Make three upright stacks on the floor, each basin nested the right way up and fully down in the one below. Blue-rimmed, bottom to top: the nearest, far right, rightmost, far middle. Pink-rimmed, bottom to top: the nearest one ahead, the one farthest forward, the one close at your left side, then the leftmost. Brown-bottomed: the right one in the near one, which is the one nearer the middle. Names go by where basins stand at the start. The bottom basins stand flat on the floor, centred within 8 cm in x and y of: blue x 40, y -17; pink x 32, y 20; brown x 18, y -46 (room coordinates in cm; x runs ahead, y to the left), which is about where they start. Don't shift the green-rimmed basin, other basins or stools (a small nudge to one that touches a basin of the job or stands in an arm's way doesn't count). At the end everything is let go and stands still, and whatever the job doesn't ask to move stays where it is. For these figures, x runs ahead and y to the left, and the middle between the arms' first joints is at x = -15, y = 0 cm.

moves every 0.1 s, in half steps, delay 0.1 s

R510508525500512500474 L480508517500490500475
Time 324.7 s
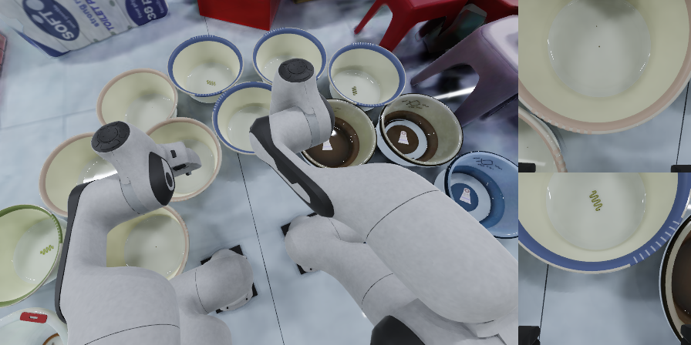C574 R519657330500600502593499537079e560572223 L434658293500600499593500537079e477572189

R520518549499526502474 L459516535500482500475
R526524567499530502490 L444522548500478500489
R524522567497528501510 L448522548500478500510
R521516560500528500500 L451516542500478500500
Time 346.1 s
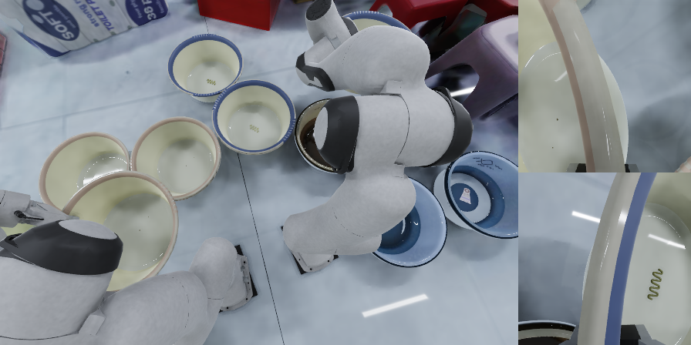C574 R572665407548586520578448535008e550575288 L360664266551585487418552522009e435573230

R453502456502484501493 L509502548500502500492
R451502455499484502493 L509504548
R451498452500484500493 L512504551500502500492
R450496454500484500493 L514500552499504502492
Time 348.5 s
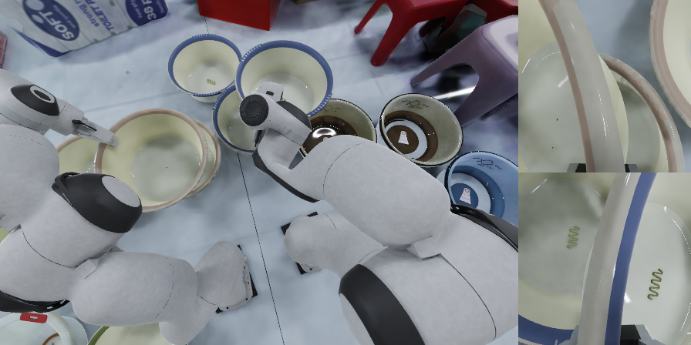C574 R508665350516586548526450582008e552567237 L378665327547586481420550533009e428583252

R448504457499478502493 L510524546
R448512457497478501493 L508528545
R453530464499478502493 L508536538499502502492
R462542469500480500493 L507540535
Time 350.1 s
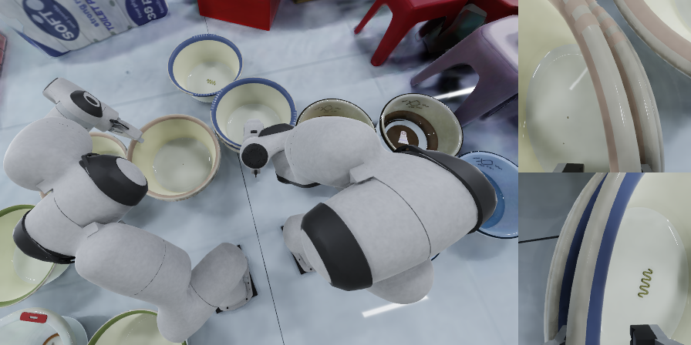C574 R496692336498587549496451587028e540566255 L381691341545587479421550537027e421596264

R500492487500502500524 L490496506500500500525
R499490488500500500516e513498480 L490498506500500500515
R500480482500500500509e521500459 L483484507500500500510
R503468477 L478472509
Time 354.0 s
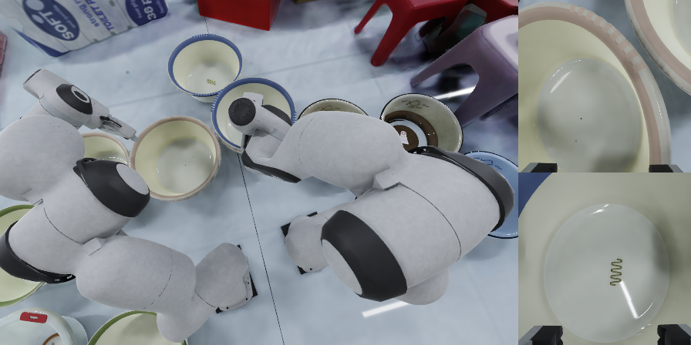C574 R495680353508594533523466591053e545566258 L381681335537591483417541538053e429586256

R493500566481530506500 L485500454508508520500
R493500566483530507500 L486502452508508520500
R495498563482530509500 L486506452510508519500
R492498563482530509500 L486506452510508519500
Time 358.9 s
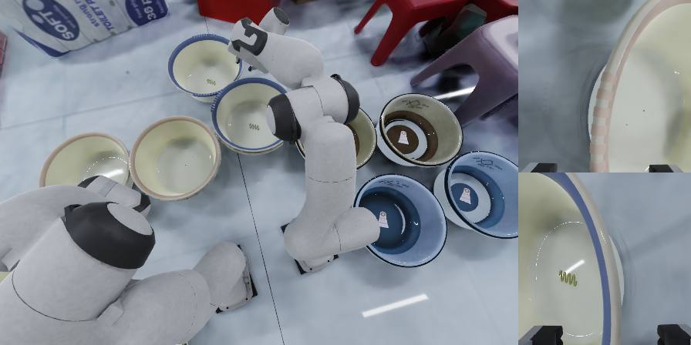C574 R481699435449586509584551484053e531611323 L357698281464586536438449560053e439573239

R469544511501500503490 L476544519501500503490
R475538510499500502490 L482538518499500502490
R480528508500500500488 L486526513499500502487
R486518506500500500490 L491518509499500502491
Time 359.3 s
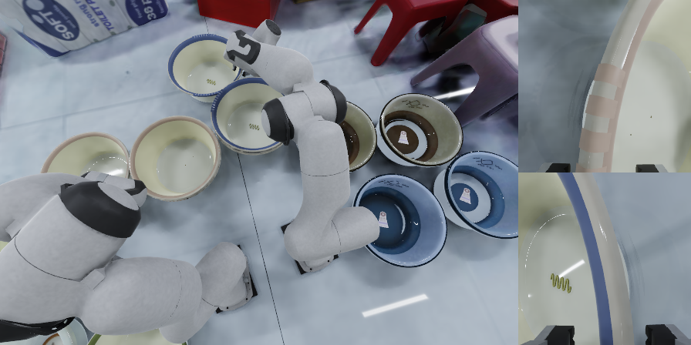C574 R476708437449585509584552484035e529619325 L353707285463586536438449560037e431579246

R491508504500500500465 L495508504502500501464
R498504504500500500477 L499502502500500500479
R499502502500500500487 L500500500500500500488
R500502500500500500491 L500500500499500502492
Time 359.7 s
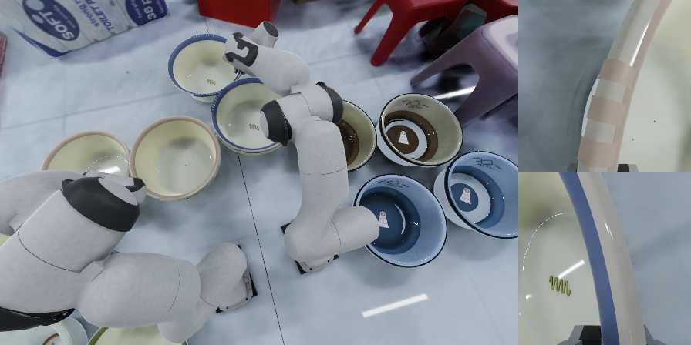C574 R475708437449585510584552484009e528621326 L352708285463585537439448559008e430580248

R497494501500500500491 L503492504499500502492
R494486503500500500491 L503482508500500500492
R495438502 L503438508
R498396499 L503400504
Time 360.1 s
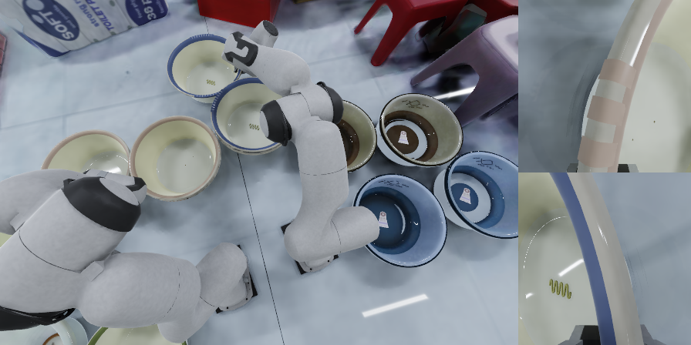C574 R474705438449586510584552484008e528618325 L352704287463586536438449559008e433578246

R502418496 L505418496
R508430488 L515438497
R505476494 L511466501
R506428492 L509432505
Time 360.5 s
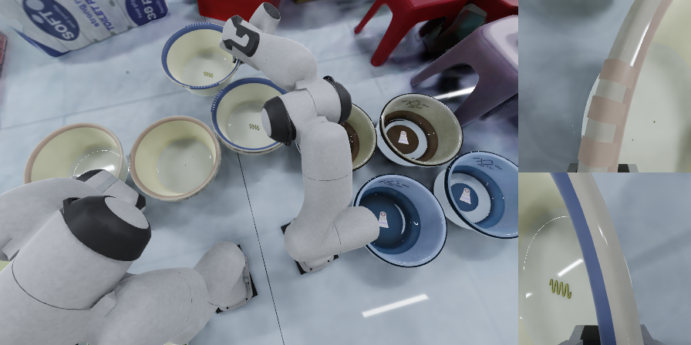C574 R475690437449586510584552484008e530610322 L353690287463586536438448560008e441572237

R504446493 L513444497
R512430481 L521438499
R509462487 L520454501
R515432481 L525432504
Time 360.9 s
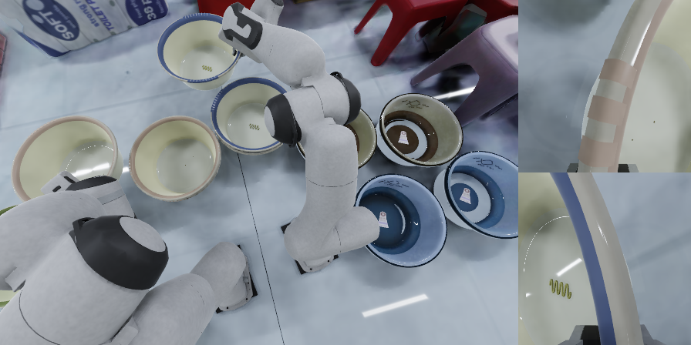C574 R477677434449586510584552484008e531603318 L356678287463585536439448559008e451568230

R508454488 L518450500
R520434474 L533432501
R527420465 L547418504
R522436471 L538436504
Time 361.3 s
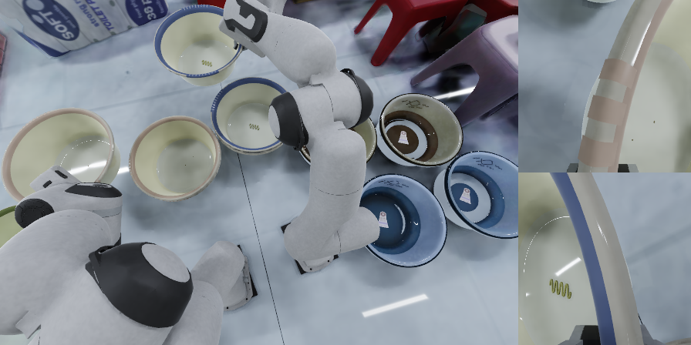C574 R481665430449586510584552484008e533596313 L362665289463585537439448559008e460566223

R506472488 L513474496
R494516503 L493512496
R495510506 L494504503
R496486503 L500488504
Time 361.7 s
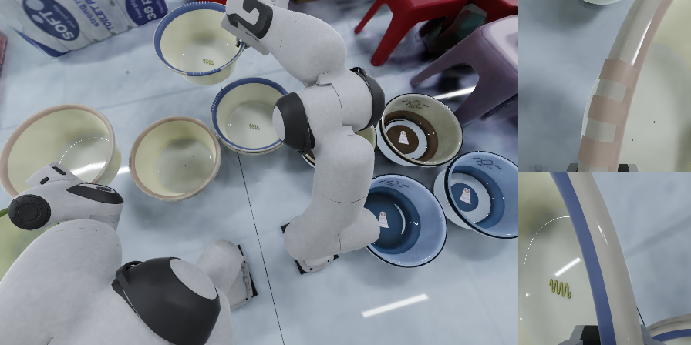C574 R482663428450586510584551484008e535592310 L364663288463586536438449559008e467566219

R498488499 L502490501
hold
R499504502
hold
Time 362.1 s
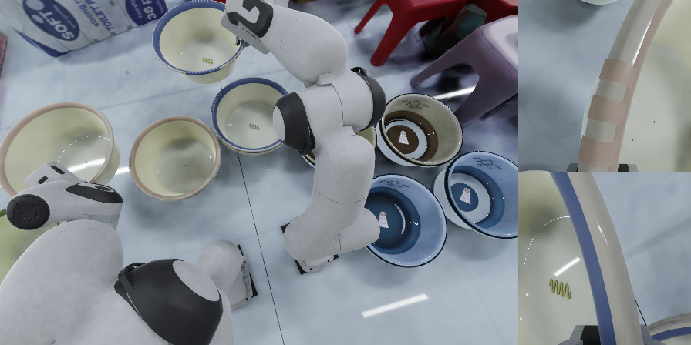C574 R482662428449586509584552484008e535592310 L364662288463585537438448559008e467566219

hold
hold
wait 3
R521500481500498500492 L521500498500508500492
R541500460500494500492 L541500494500518500492
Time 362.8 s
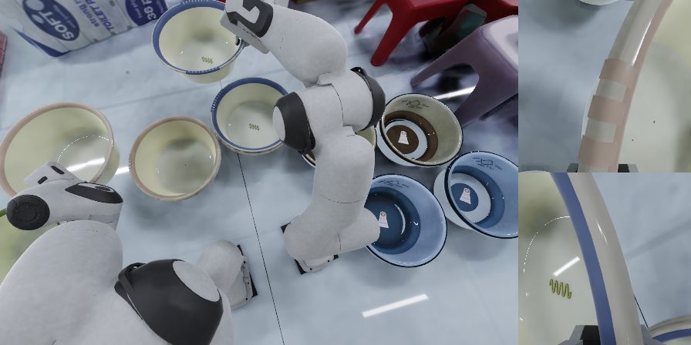C574 R482662428449585509584552485008e536590308 L365662288463585537440448561008e469566217

R553498446500494500492 L556500491498522499492
R548494446500494500492 L551498488498522499492
R544498450501494498492 L549498492498522499492
R546502450501494498492 L551498493501524498492
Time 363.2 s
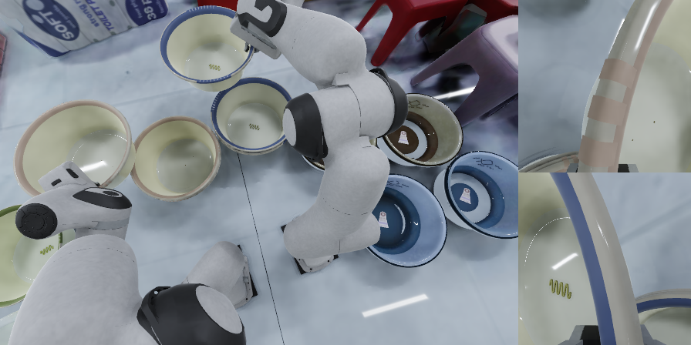C574 R493661417449586507585552489008e540583301 L376662287470586542451449571008e475567210

R549500449500494500492 L553498494501524498492
R546498450500494500492 L550500494501524498492
R548498451500494500492 L549500496500524500492
R548498451501494498492 L550498499498524499492
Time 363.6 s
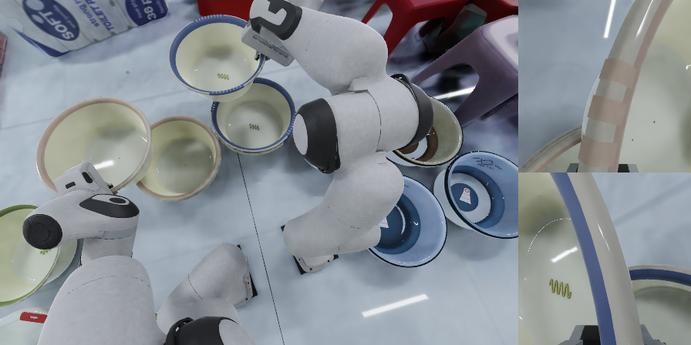C574 R503661408449586504586551493008e543578293 L387662286479586546465449578008e481569201

R549498449500494500492 L552498500498524499492
R547498448500494500492 L549498501498526499492
R546498450500494500492 L550500503500526500492
R546500450499494497492 L550500503499524497492
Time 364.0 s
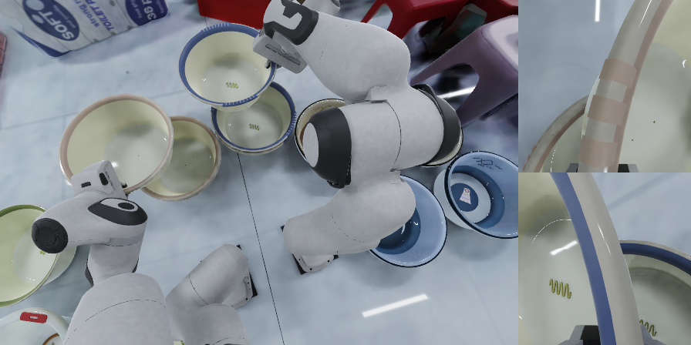C574 R512661398449586502586551497008e546573285 L398662286488586549480449584008e485572194

R546500450499494497492 L549506505498524499492e518512478
R549502449501494498492 L545512505498526499492e510508485
R549510449500494500492 L539526507500522500492
R546516450498494499492 L536532509500522500492
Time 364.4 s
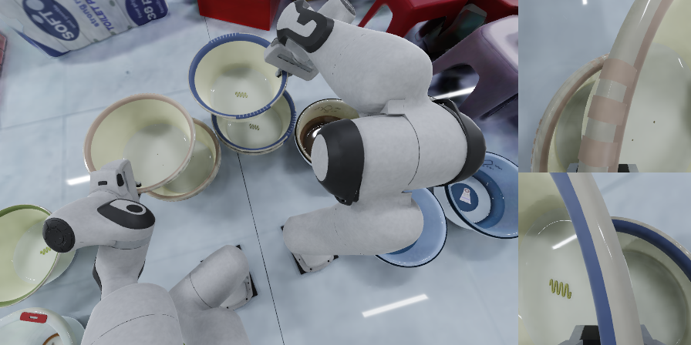C574 R522661388450587500587550501008e548570278 L407664288498587550496450587008e486573190

R541530456498494499492 L523542507500520500492
R538536461501494498492 L510548507498518499492
R532550469501494498492 L495552506498516499492
R524556479501494498492 L491550509500514500492
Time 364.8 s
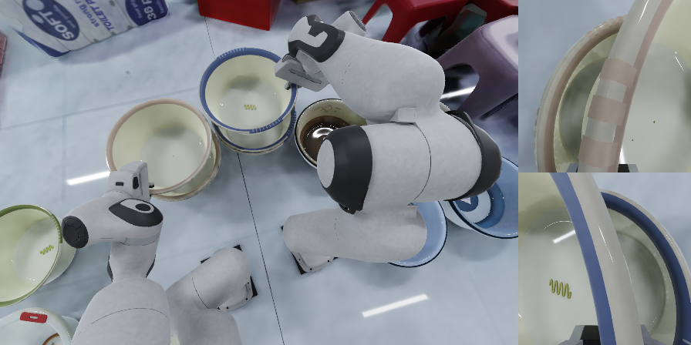C574 R530669380451587497587549505008e549570277 L411674289505587549508451587008e477571192

R512564490500494500492 L485546508500514500492
R507566499500494500492 L483546507500514500492
R504562502 L487550504501508498492
R502556501 L491556504e452488563
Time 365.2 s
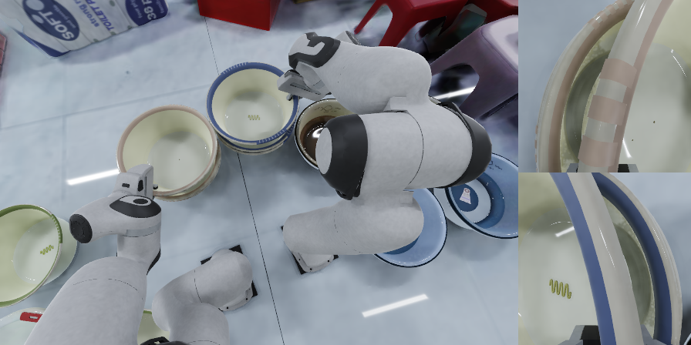C574 R532682379451587495587549509008e549572282 L408683290509587549516451585008e466568201

R498542499 L499546502e469492556
R498530499 L498530504
R504508500500500500514 L497504501500500500514
R511494501500500500514 L497494494500500500514
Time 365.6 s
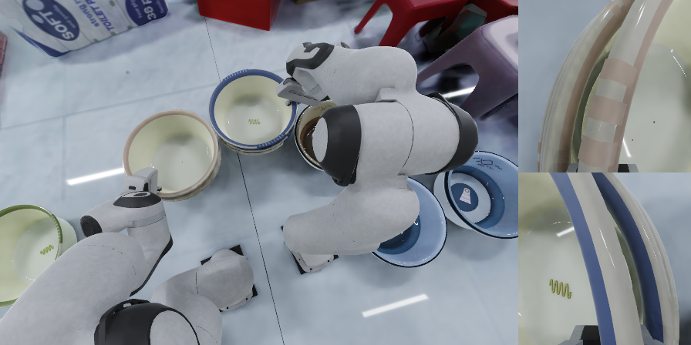C574 R532689379451587495587549509008e549573286 L408690290509587549516451585008e461566208

R515488501500500500529 L497490489500500500529
R514490498500500500515 L500492487498500499515
R513492496498500499524 L500494487498500499525
R515494497498500499515 L498492490498500499516
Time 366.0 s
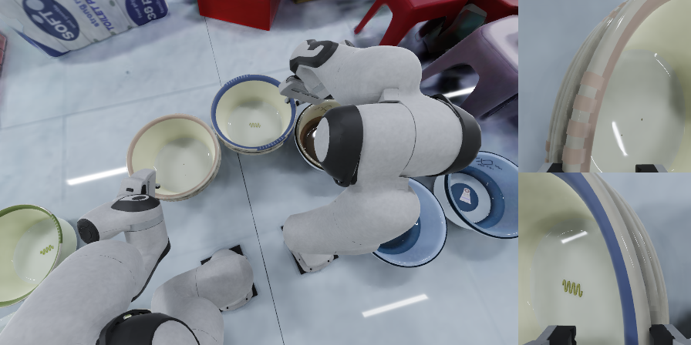C574 R534686380450587496586550509044e550573285 L407688288508587549516451585043e463567205

R521480499499500497508 L498478483498500499510
R525466499 L499468477
R517450498 L499434479498500499524
R506446497 L500412487498500499526
